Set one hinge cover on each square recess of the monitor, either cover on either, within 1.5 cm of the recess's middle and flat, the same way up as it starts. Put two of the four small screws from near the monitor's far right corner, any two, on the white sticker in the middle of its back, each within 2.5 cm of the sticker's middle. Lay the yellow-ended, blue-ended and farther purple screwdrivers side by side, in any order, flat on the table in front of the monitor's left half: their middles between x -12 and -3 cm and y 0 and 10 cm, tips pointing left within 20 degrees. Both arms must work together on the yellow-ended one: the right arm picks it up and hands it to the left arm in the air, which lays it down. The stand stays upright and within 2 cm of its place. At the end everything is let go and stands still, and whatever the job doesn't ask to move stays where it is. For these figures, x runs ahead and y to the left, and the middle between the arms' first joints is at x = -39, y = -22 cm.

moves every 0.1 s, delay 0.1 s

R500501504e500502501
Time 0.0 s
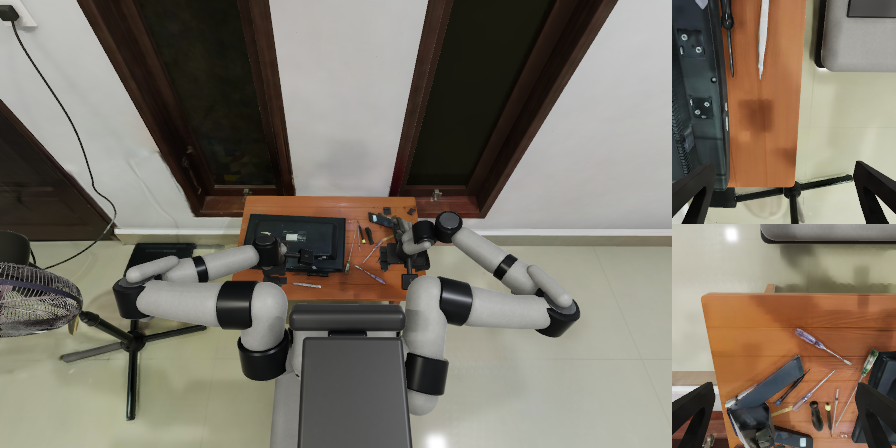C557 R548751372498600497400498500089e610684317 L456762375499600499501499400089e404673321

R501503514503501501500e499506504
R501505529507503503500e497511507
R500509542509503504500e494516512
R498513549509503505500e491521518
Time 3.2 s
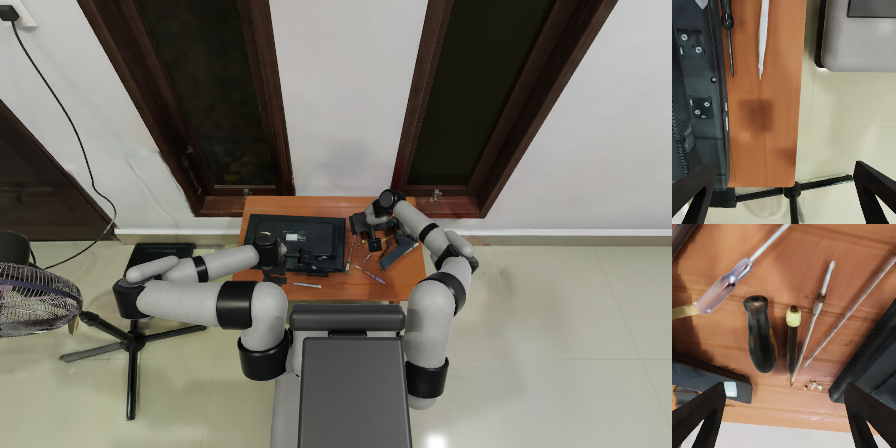C557 R527783428495597524402499481047e574704353 L456762375499600499501499400089e404673321

R497504495500500500463
R497504495500501500479
R498505495501501500493
R499505495
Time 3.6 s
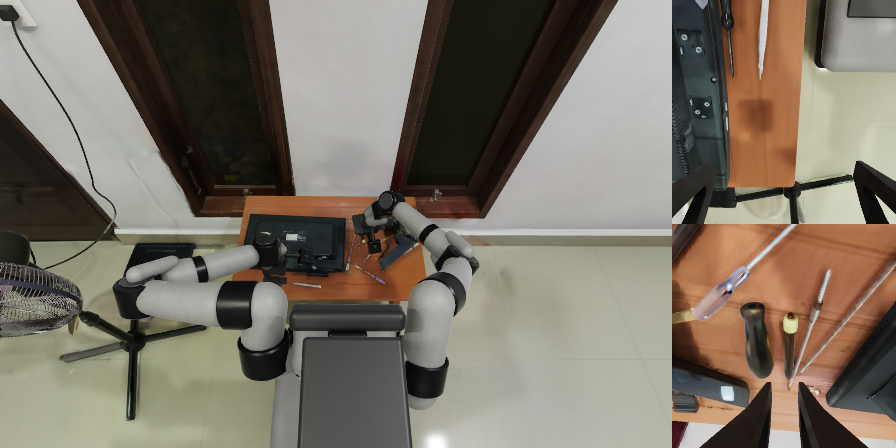C557 R526784427495597525402500481017e574704353 L456762375499600499501499400089e404673321

R499505495
R499505496
R498505495
R498505495
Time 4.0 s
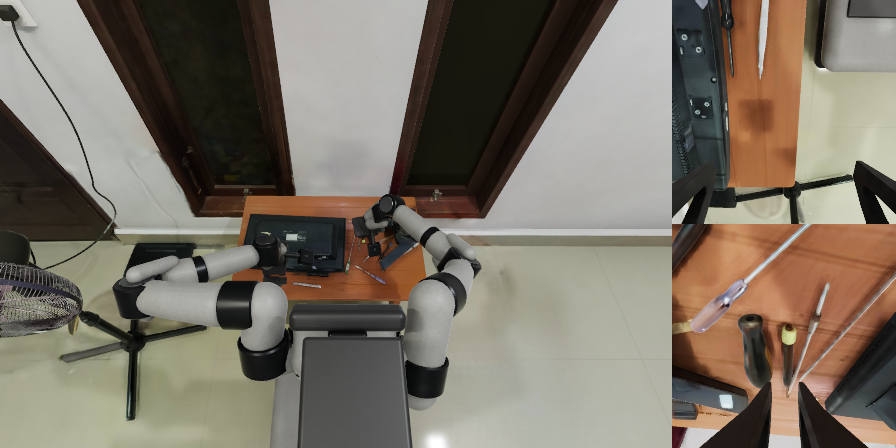C557 R526786425495597525402500480017e575705352 L456762375499600499501499400089e404673321

R499505495
R499505495
R498505495
R498505495
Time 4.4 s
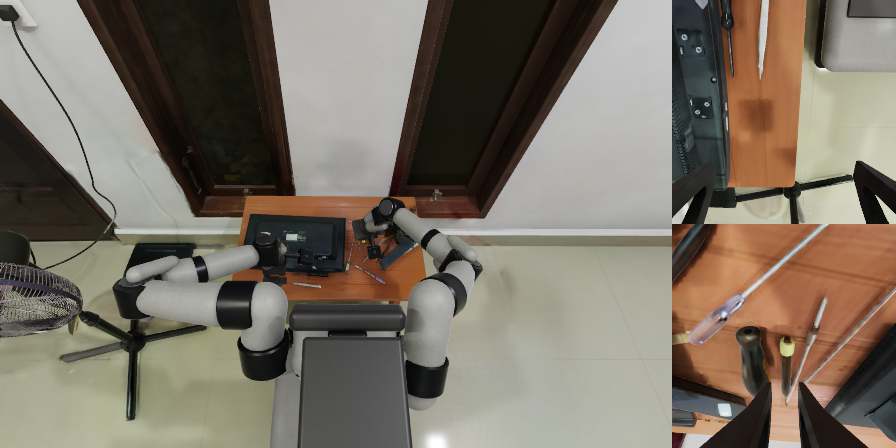C557 R526788423495597525402500480017e576706351 L456762375499600499501499400089e404673321

R498504495
R499506497
R499508498
R498509499
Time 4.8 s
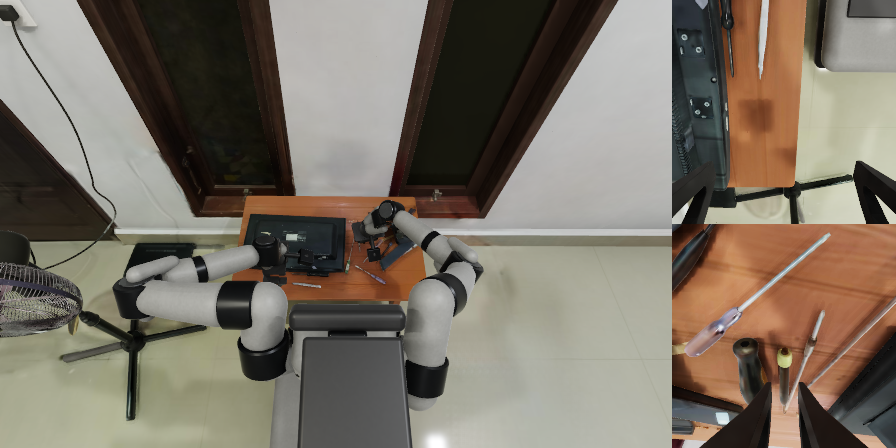C557 R527790422495597525402500481017e577707350 L456762375499600499501499400089e404673321

R499509500
R499509500
R496505500
R497505500
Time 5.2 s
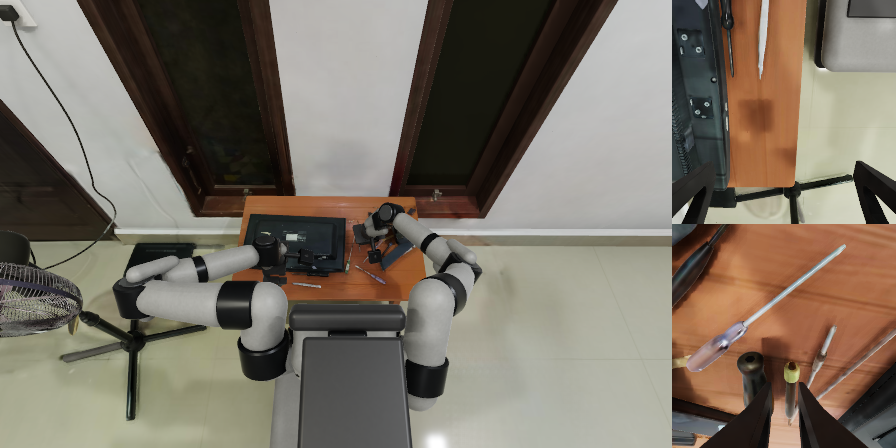C557 R527792422496597525402501481017e576708350 L456762375499600499501499400089e404673321

R498505500
R498506500
R498506500
R497506500
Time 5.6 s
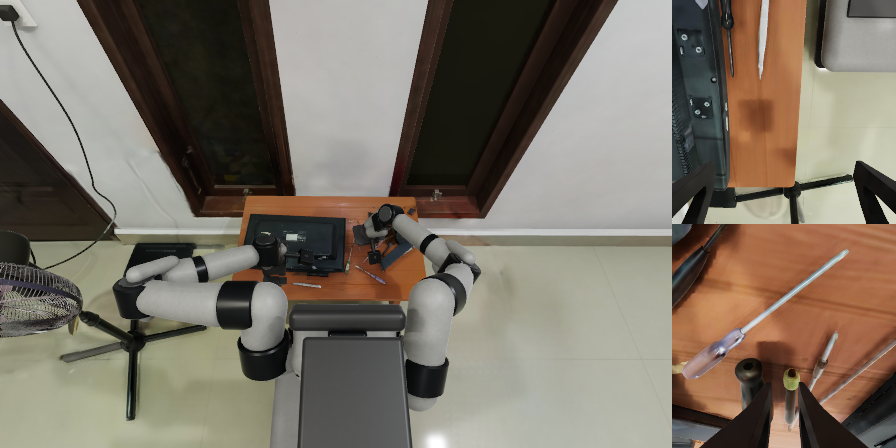C557 R527793422496597525402501481017e576709350 L456762375499600499501499400089e404673321

R497506500
R498506500
R498506500
R498506500
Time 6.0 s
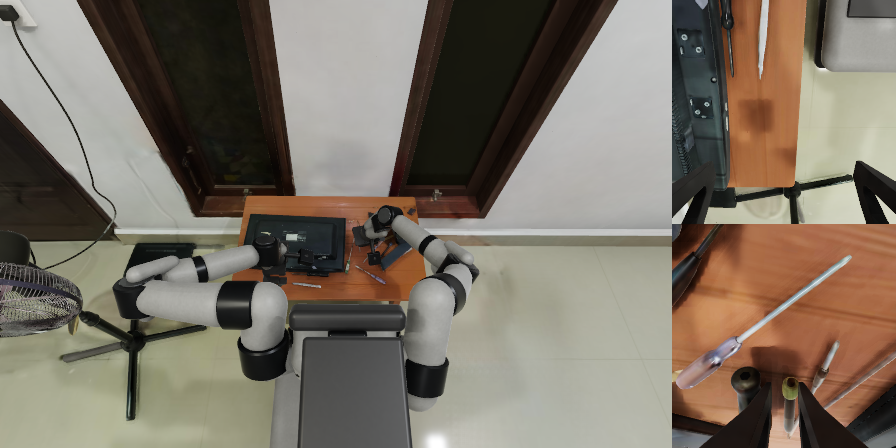C557 R527795422496597525402501481017e575710350 L456762375499600499501499400089e404673321

R497506501
R497505501
R497504500
R498503500
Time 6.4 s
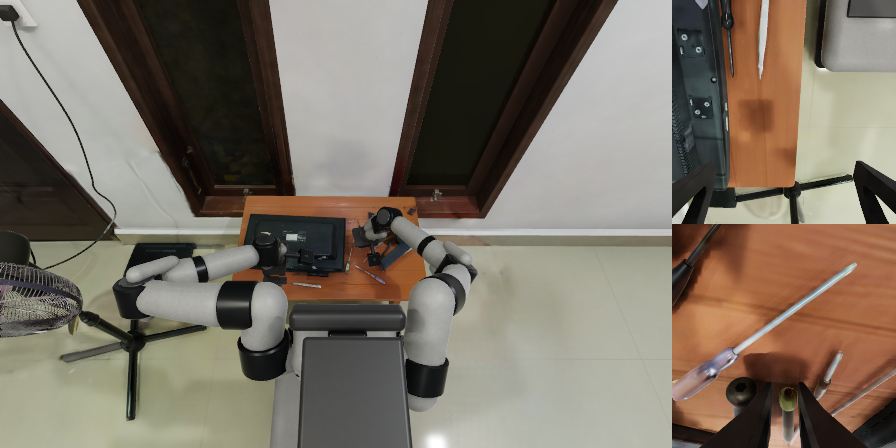C557 R527797422496597525402501481017e574710350 L456762375499600499501499400089e404673321

R498503500
R498502500
R498502500
R498503500
R498502500
R498503500
R498503500
R498502500500501501495
R498503500500501501495
R499503500500501501494
R500503499500501500495
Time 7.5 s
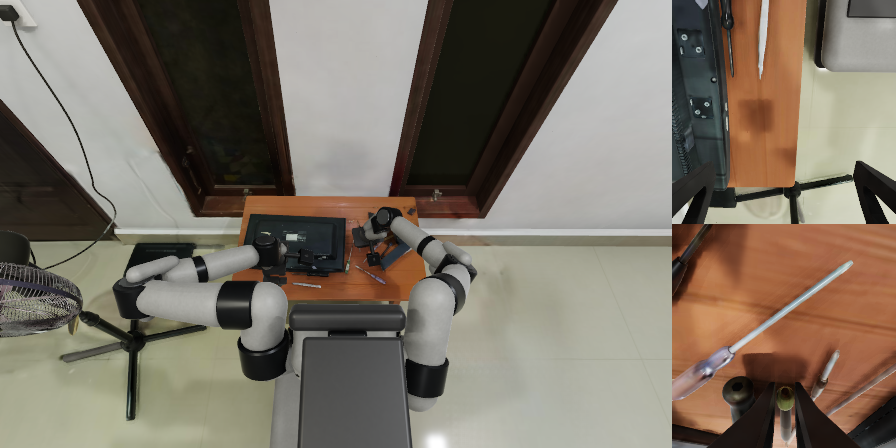C557 R526797422495597525402500480011e574710351 L456762375499600499501499400089e404673321

R500503499500501500495
R500503500500501500495
R500502500500501500495
R500503499500501500495
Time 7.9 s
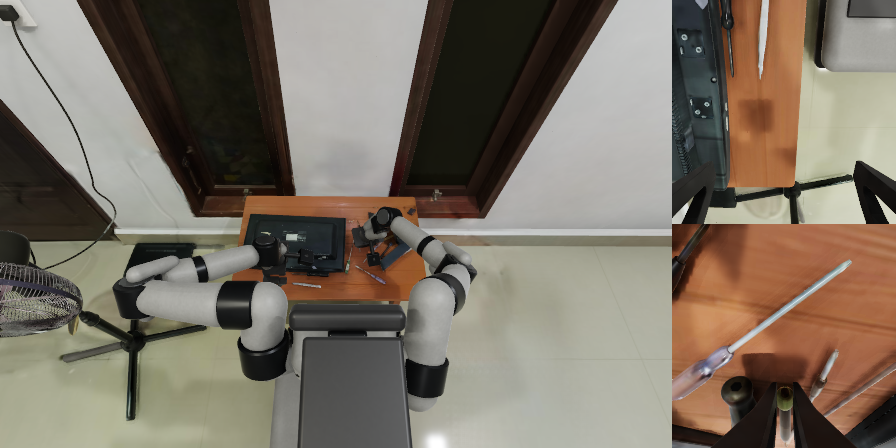C557 R526797422495597525402500481010e574710350 L456762375499600499501499400089e404673321

R499492497500501500506
R498482495
R490469487498498506500
R489461483497497512500
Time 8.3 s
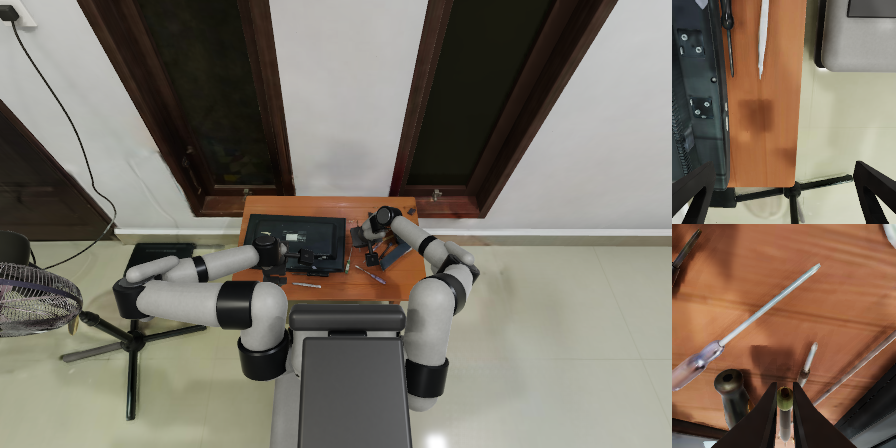C557 R523791419491597523402495480010e578708349 L456762375499600499501499400089e404673321

R488459477496495515500
R486462473495495516500
R484462472494495516500
R483461472494495517500
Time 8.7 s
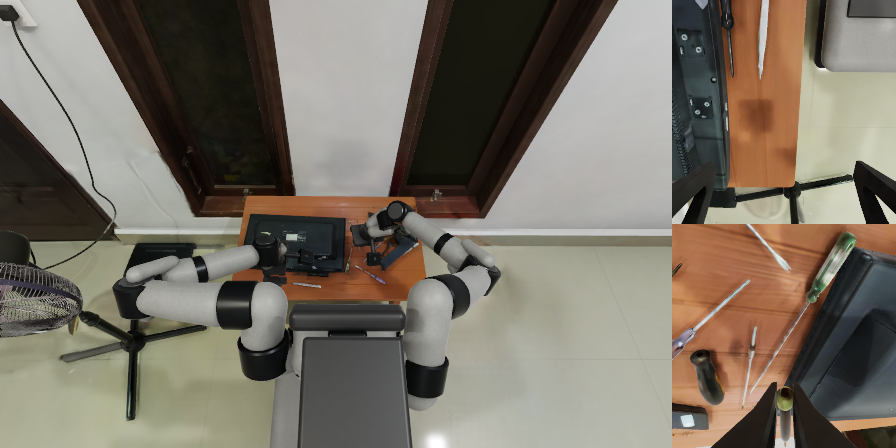C557 R517775409468594514407473474010e587702345 L456762375499600499501499400089e404673321

R482462471495495517500
R482463469495494517500
R481464468494494517500
R481464468494495517500
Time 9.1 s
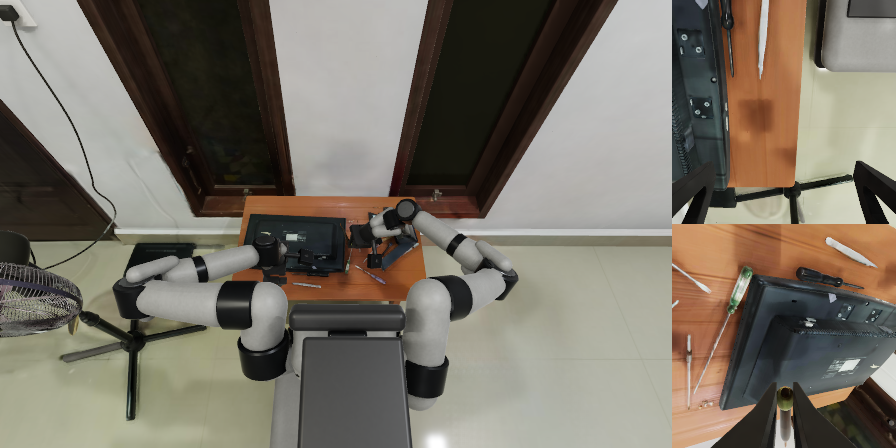C557 R510760397446584505419449470010e593697340 L456762375499600499501499400089e404673321

R482466468495495516500
R482468469495495516500
R490482482496498509500
R496494494498500503500
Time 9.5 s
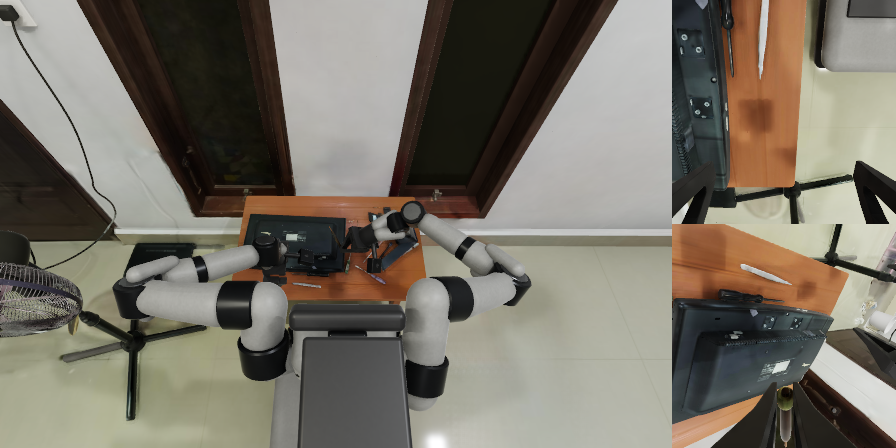C557 R504748387431572496432433469010e597695337 L456762375499600499501499400089e404673321

R499500499
hold
R498499499
R498499499
R498500499
R498500499
R498500499
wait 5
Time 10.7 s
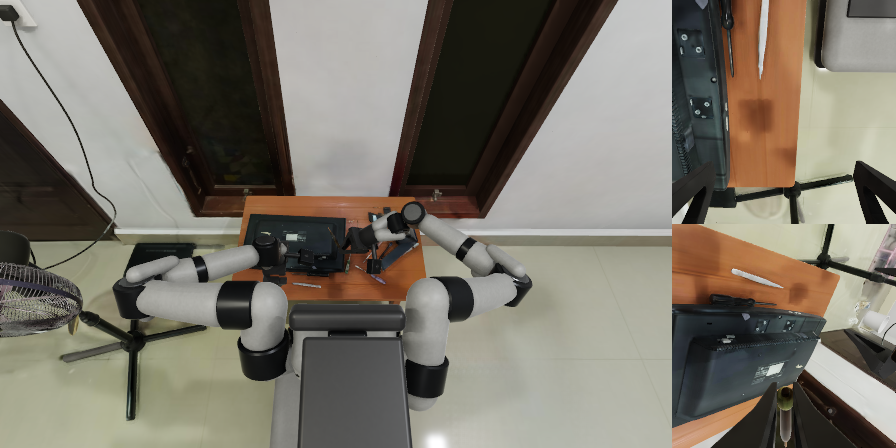C557 R504748386430572495433433470010e597695336 L456762375499600499501499400089e404673321

hold
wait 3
L509496506501502499460
L518492511503503498460
L521491512507508496460
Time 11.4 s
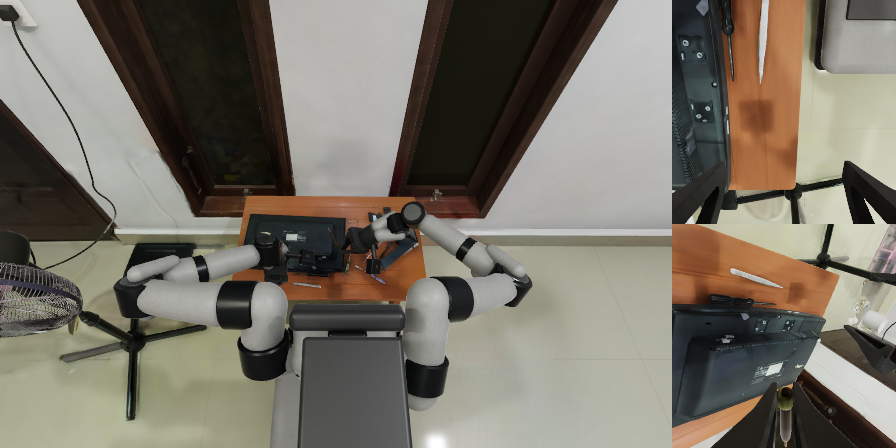C557 R503748386430572496433433470010e597695336 L460761376501600500499500400054e404673321

L516491513510512494479
L514492510511514493495e500484489
L511492510512512494500e501482489
L511491510512512494500
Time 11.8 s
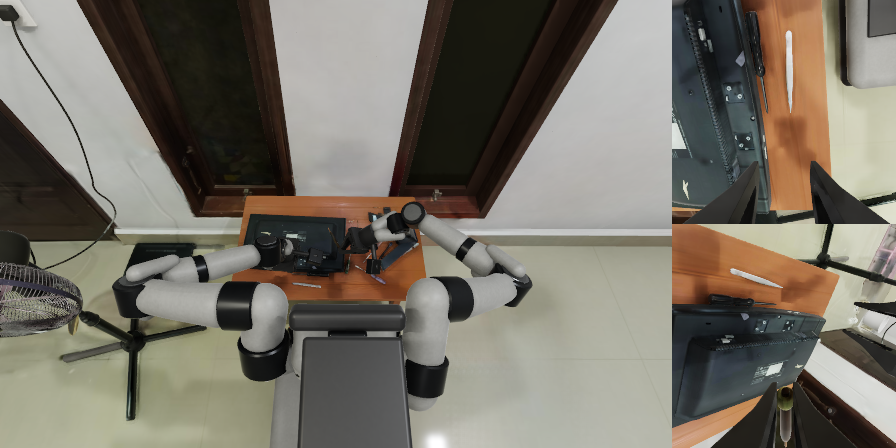C557 R503748386430572496433433470010e597695336 L468758379512598513481515403033e404671320

L510491513512512494500
L510494509511513494500
L512494508511513493500
L511496507510512493500e502492495
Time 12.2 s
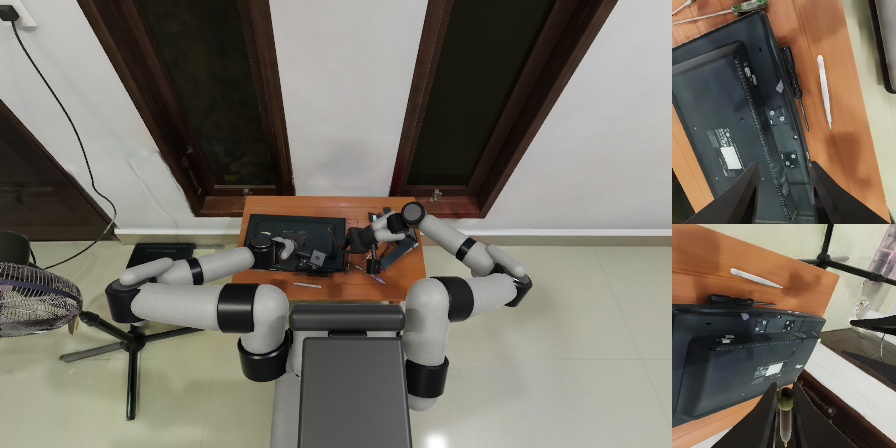C557 R503748386430572496433433470010e597695336 L474753384526593527466534413033e404668317

L510496508511512493500e503492498
L512492511512513494500
L516489512513514493500
L515493509511513493500
